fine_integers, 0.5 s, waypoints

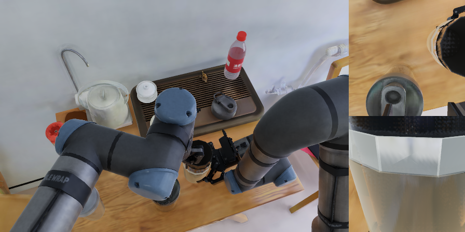R 366 -182 27, 1 94 -34, 100 -1 0, 78. L 327 -99 261, 0 0 -100, -25 -97 0, 58. Camera 70 -12 1007, 47 -16 -87, -32 -95 0
36620,-18226,2663,-14691,-14556,-10296,7764,32672,-9886,26066,-31151,3892,1,5843

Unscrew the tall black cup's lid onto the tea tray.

36642,-18240,2673,-14699,-14557,-10302,3757,27855,-5396,24705,-31023,4933,92,5819
